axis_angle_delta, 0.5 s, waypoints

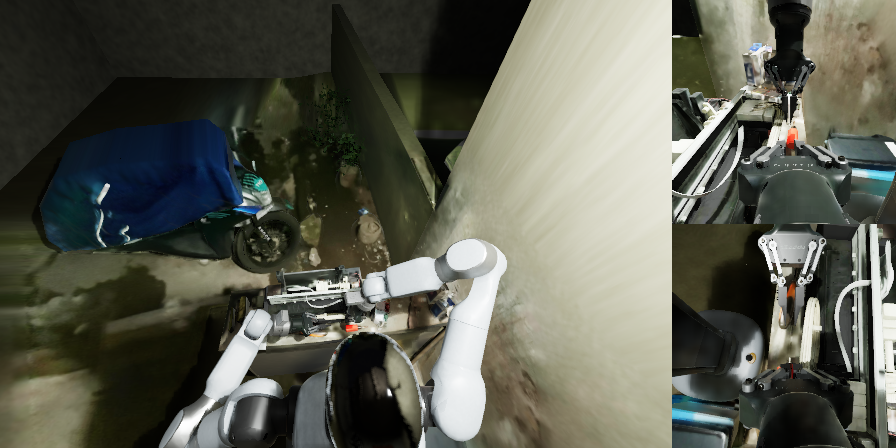R 330 -18 90, -5 31 -95, 99 16 0, 4. L 319 53 100, 15 -88 -45, -99 -17 1, 14. Camera -46 65 1226, 62 -4 -79, -3 -100 3

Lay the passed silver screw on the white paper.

right position: -0.2 1.8 -0.2; rotation: 0.90 0.21 0.39 1.5; gripper: 0.0
left position: 0.4 -1.3 -0.8; rotation: 0.24 -0.03 0.97 0.2; gripper: 1.5
